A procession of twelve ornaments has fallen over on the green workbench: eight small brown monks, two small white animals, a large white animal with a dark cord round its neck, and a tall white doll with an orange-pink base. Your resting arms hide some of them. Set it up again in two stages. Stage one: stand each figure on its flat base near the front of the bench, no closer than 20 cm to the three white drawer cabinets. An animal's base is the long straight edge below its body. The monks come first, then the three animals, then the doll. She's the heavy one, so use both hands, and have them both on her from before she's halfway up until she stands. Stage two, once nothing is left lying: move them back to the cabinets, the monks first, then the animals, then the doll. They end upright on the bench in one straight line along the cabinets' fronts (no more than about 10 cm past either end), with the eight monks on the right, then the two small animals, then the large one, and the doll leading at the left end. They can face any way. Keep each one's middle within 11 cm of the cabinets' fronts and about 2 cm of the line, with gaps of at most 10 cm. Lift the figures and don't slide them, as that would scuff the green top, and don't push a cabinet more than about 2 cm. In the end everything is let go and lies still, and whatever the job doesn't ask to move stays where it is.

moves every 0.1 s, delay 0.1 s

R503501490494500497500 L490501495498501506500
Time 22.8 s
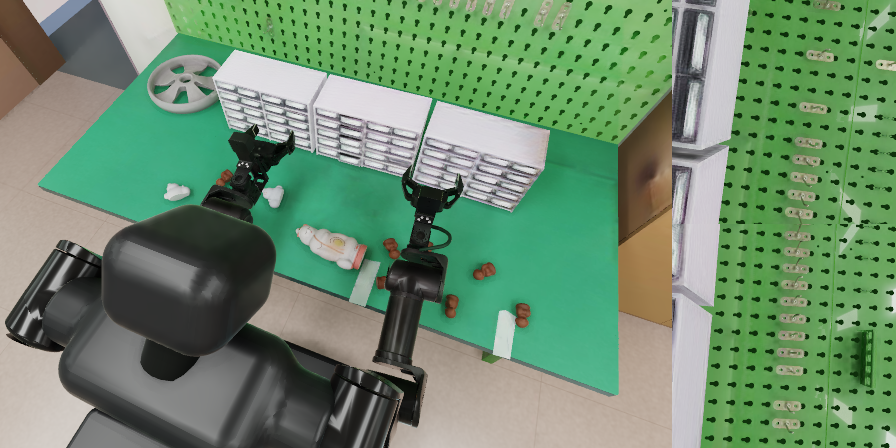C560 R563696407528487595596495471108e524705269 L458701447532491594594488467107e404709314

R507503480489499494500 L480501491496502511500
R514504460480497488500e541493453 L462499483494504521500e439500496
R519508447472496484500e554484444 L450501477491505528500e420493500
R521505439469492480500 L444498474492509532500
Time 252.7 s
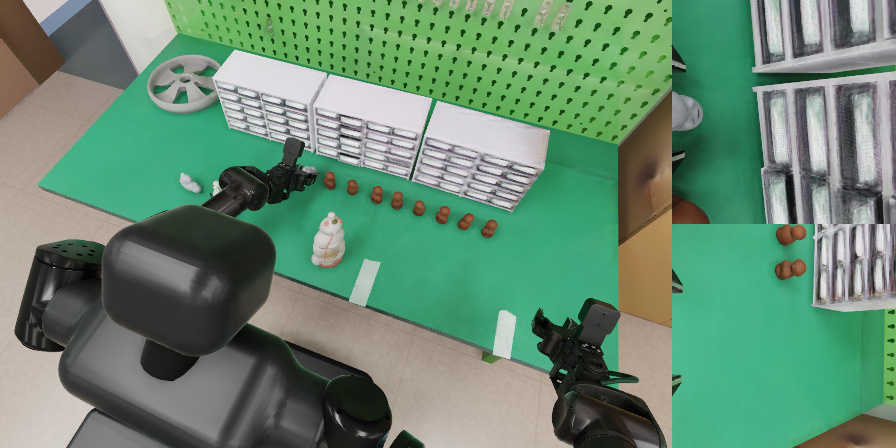C560 R619714313527565571593500464053e568625214 L476753444536562570589500454050e401694344

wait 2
L498494495
L495487491
L486476486
L480468481
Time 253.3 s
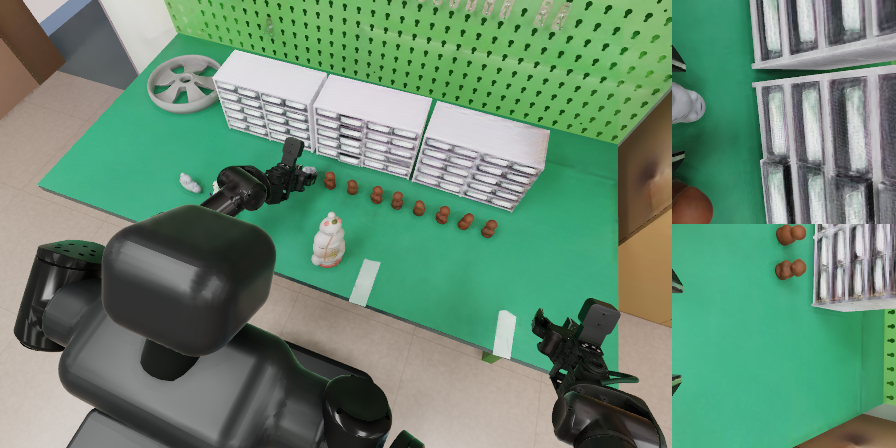C560 R619714313527565571593500464053e568625214 L475747440537562569588500453051e396695342

L468462485501499500540
L457461489501500500540
L444463494501500500540
L439467495501499500526
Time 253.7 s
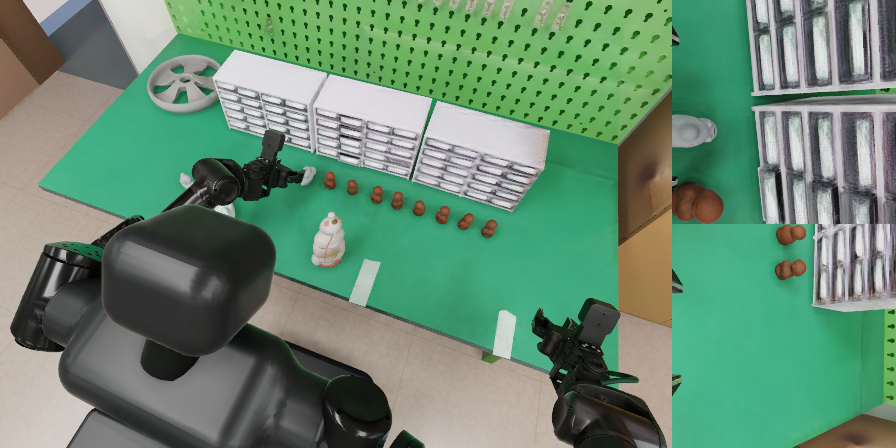C560 R619714313527565571593500464053e568625214 L460732434538561569588499453092e380694338

L435475495501499501514
L434479494501499501505
L431488493
L430495493
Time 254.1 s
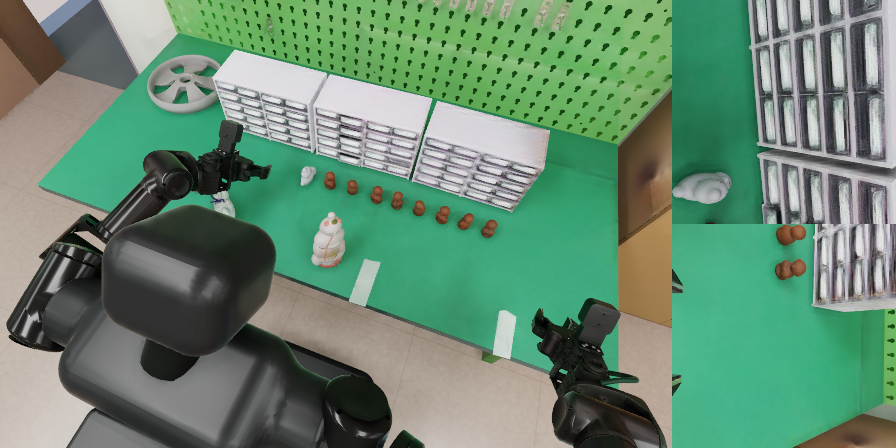C560 R619714313527565571593500464053e568625214 L435722431538560570588499453106e360689331

L430505492
L431511491
L433521490
L434527490
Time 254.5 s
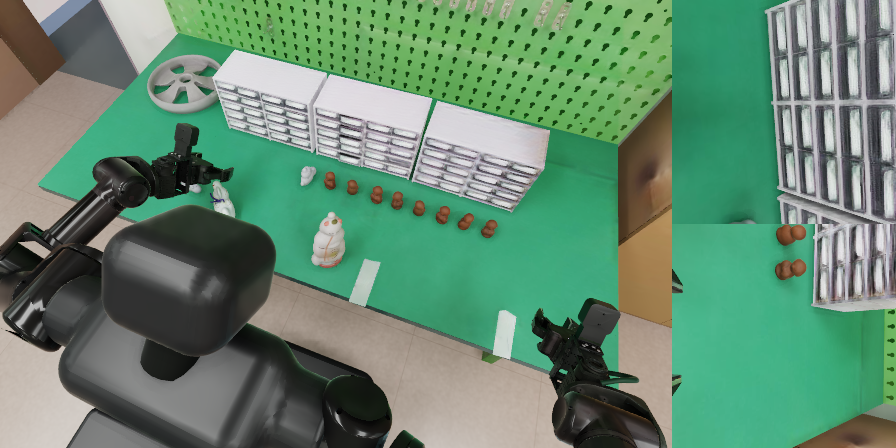C560 R619714313527565571593500464053e568625214 L409725429538559571588499453106e343680320

L436535490
L438538490
L444542492
L449544494
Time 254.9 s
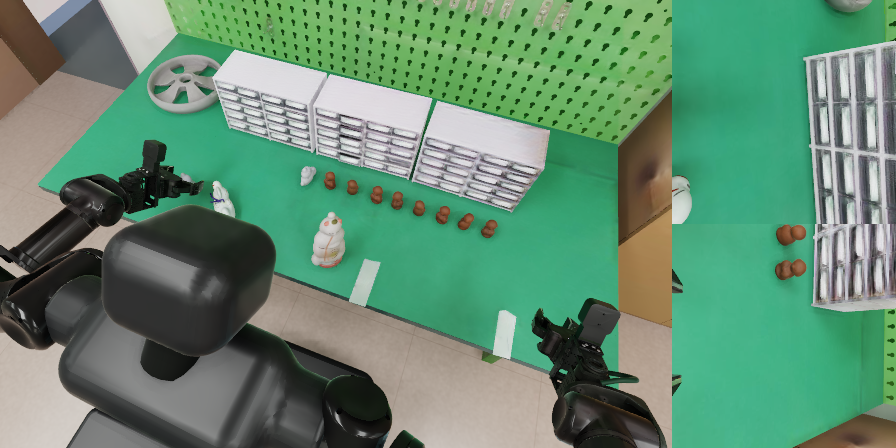C560 R619714313527565571593500464053e568625214 L385738426538560570588500453106e338677312

L468536498
L484527502
L497510505
L499502503
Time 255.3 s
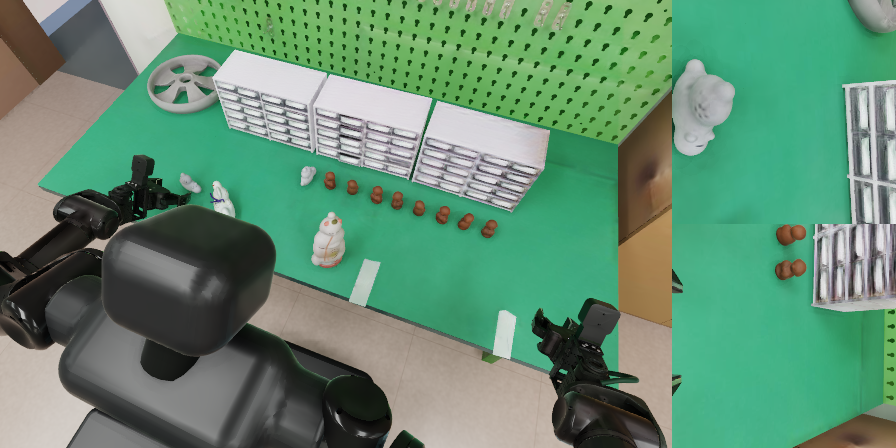C560 R619714313527565571593500464053e568625214 L377750426537561570589500454106e338679310

hold
hold
hold
L503505507500501500500
L506511514
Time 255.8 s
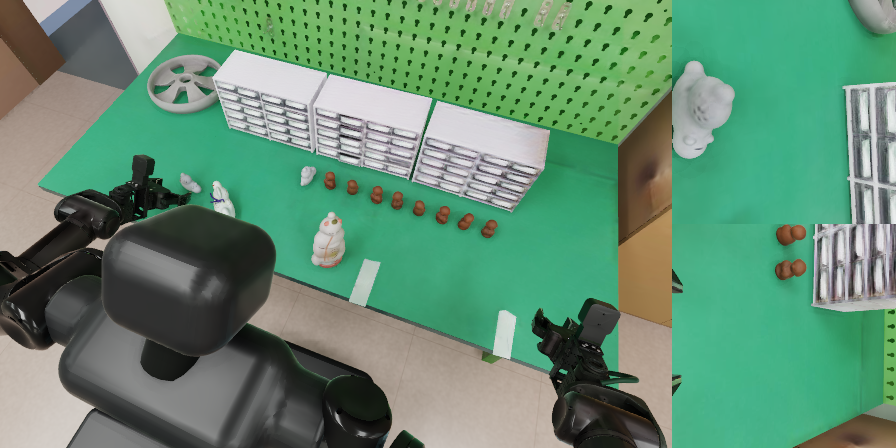C560 R619714313527565571593500464053e568625214 L377750427537561570588500453106e340681313

L510516521
L513518525
L511513520
L508507514
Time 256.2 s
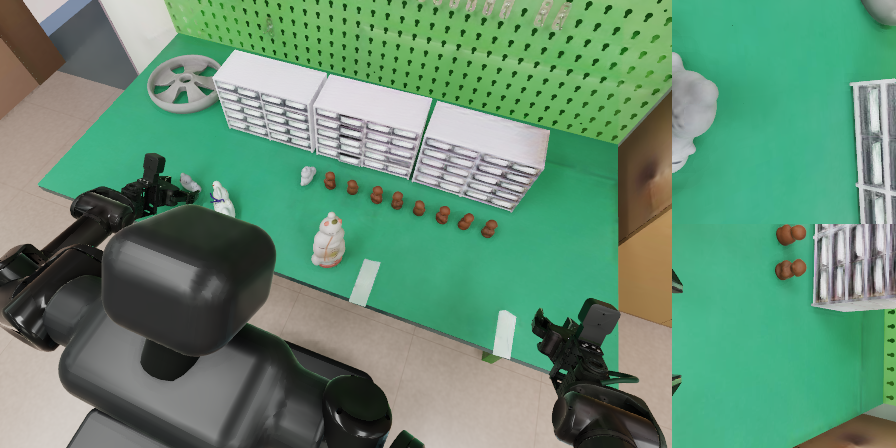C560 R619714313527565571593500464053e568625214 L381757435537561569588500453106e346685319

L504504508
L503502504
L501501501499500500460
L500500500499500500460
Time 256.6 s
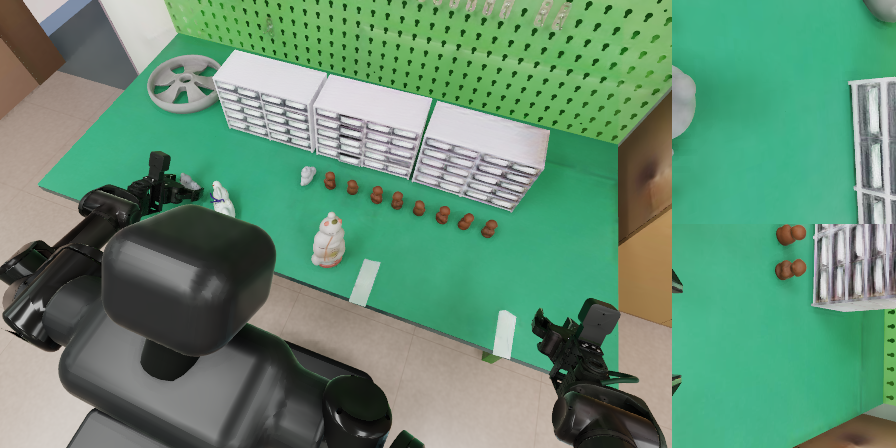C560 R619714313527565571593500464053e568625214 L382758437537561570588500453098e349686321

L500500500500500500460
L500500500500500500460
L499500500500500501460
L499500500500500501460
